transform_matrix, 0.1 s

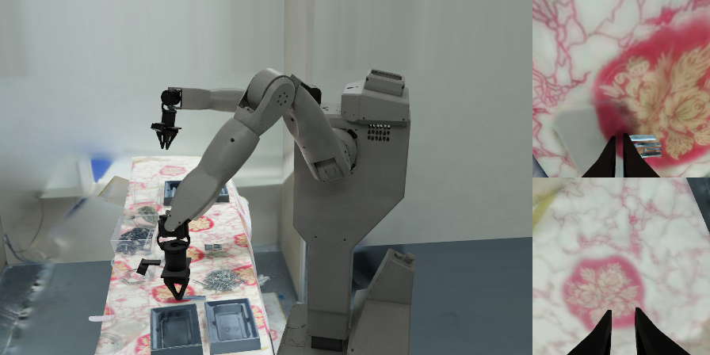R 752 -253 127, 12 19 -97, 98 -15 9, 18. L 350 699 15, 0 -3 -100, 17 -98 3, 6. Base. Head 22 56. Camera -176 2013 866, 20 -92 -34, -98 -21 0
right matrix: 0.133 0.984 0.115 0.752 0.970 -0.153 0.190 -0.253 0.205 0.086 -0.975 0.127; gripper: 0.018
left matrix: 0.985 0.171 0.001 0.350 0.171 -0.985 -0.026 0.699 -0.003 0.026 -1.000 0.015; gripper: 0.006
base: 0.000 0.000 0.000
head: 0.380 0.983

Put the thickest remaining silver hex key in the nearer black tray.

right matrix: 0.134 0.985 0.113 0.752 0.970 -0.153 0.190 -0.253 0.204 0.084 -0.975 0.128
left matrix: 0.986 0.166 0.000 0.350 0.166 -0.986 -0.019 0.706 -0.003 0.019 -1.000 0.014
head: 0.380 0.984
